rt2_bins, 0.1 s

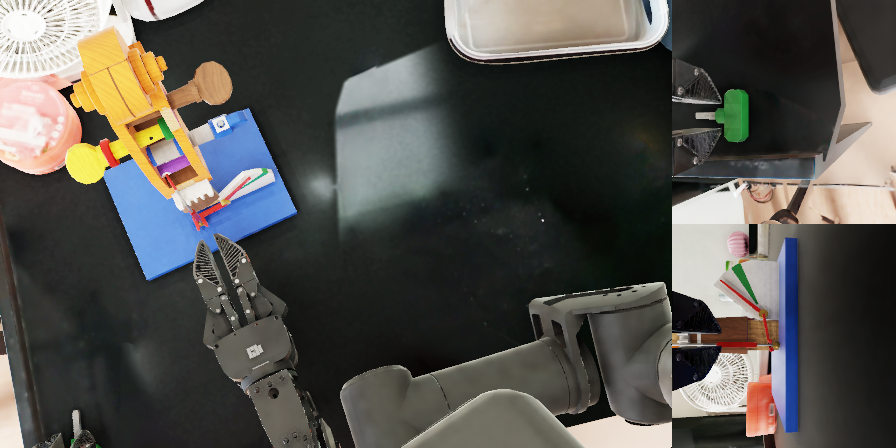R 362 71 91, 96 -3 -26, 3 100 0, 13. L 244 314 35, 32 -12 -94, 34 94 0, 25. Camera 190 1 928, 16 -8 -98, -46 -89 0

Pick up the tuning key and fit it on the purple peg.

0 128 128 128 128 128 128 224 129 128 126 128 128 128 195
